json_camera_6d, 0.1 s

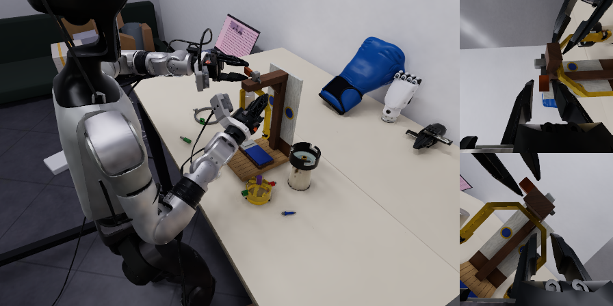R 77 -127 692, 56 -75 35, 37 -15 -92, 22. L 34 -202 715, 95 21 -24, 0 74 68, 30. Camera 585, -1 -76 -65
{"right": {"position": [0.077, -0.127, 0.692], "rotation": [-0.740, -0.645, -0.189, 0.366, -0.151, -0.918], "gripper": 0.022}, "left": {"position": [0.034, -0.202, 0.715], "rotation": [-0.320, 0.640, -0.698, 0.002, 0.738, 0.675], "gripper": 0.030}}

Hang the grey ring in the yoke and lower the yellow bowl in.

{"right": {"position": [0.076, -0.126, 0.691], "rotation": [-0.740, -0.646, -0.187, 0.365, -0.152, -0.918], "gripper": 0.022}, "left": {"position": [0.034, -0.202, 0.715], "rotation": [-0.320, 0.640, -0.698, 0.002, 0.738, 0.675], "gripper": 0.031}}
